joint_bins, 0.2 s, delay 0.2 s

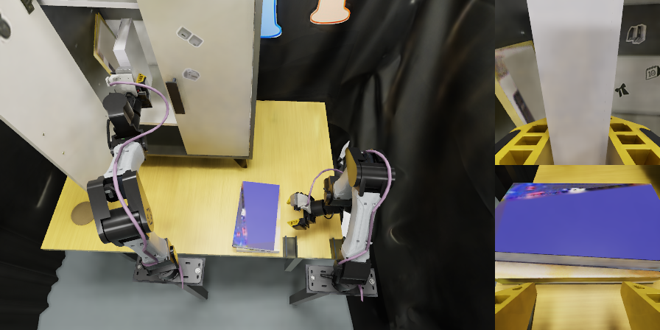R joints -1 135 41 1 -57 -93, 244 -125 95, -2 84 -55, 100 1 -1, 73. L joints 19 93 58 37 12 -1, 488 389 500, 99 12 3, 12 -99 1, 29. Camera -130 30 1160, 47 1 -88, 6 -100 2

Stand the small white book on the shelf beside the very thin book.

128 128 128 128 128 128 196 127 147 135 139 128 129 0
